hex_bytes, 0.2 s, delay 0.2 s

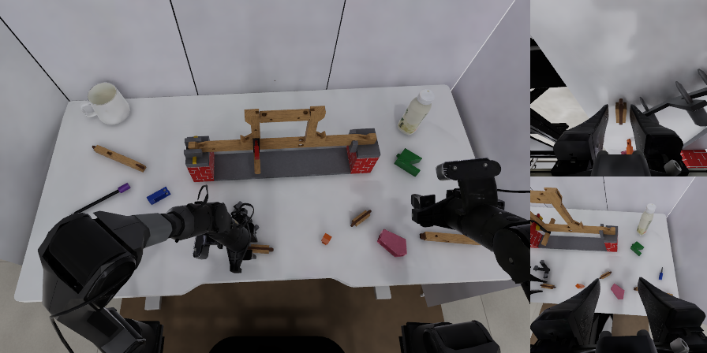R 299 577 237, -8 78 62, 99 0 13, 60. L -49 811 207, 34 94 -4, 7 1 100, 34. Camera 834, -2 90 44, 100 2 0

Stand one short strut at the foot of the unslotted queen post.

80080080080080080066E7FC80180A800800800A89
